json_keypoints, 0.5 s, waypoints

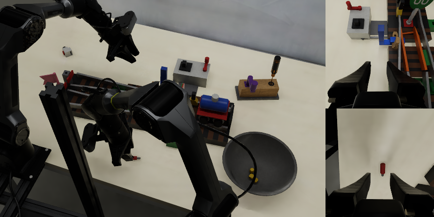R 125 5 49, 9 -25 -96, 94 34 0, 35. L 412 126 132, 13 -63 -76, -98 -19 -1, 30. Camera -360 -317 960, 57 25 -78, 40 -92 0
{"right": {"points": [114.3, 35.4, 164.5, 99.3, -4.3, 49.0, 150.6, 14.4, 48.8]}, "left": {"points": [396.6, 201.7, 223.9, 387.4, 121.2, 132.0, 436.1, 130.5, 132.3]}}

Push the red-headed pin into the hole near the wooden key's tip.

{"right": {"points": [117.1, 38.2, 157.6, 104.9, -2.1, 42.1, 154.6, 17.7, 42.4]}, "left": {"points": [396.4, 201.9, 223.4, 387.4, 121.4, 131.5, 436.1, 130.6, 132.0]}}
